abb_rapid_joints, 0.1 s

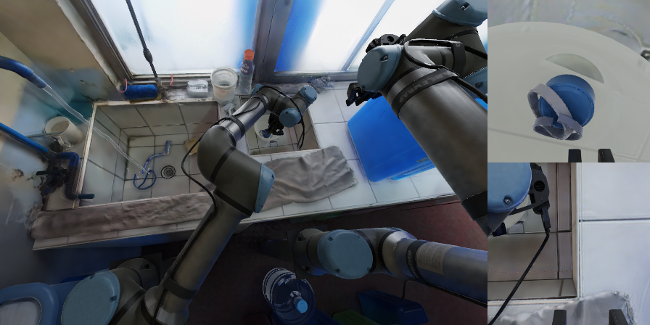R joints -96 -81 -110 -71 91 -3, 442 -477 569, 17 -1 -98, -4 -100 0, 29. L joints -131 -167 -31 -83 107 37, 590 -296 179, 5 31 -95, -98 -16 -10, 13. Camera 73 -2 1049, 37 -14 -92, -16 -98 8
T_ROB_R: MoveAbsJ [-95.6,-80.5,-110.1,-70.8,91.2,-3.2], vmax, fine, tool0;
T_ROB_R: g_MoveTo 29.3;
T_ROB_L: MoveAbsJ [-131.5,-167.1,-30.5,-83.2,106.8,36.6], vmax, fine, tool0;
T_ROB_L: g_MoveTo 13.3;

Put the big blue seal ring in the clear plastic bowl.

T_ROB_R: g_MoveTo 29.8;
T_ROB_L: MoveAbsJ [-131.7,-160.3,-34.1,-86.9,106.1,34.3], vmax, fine, tool0;
T_ROB_L: g_MoveTo 13.7;
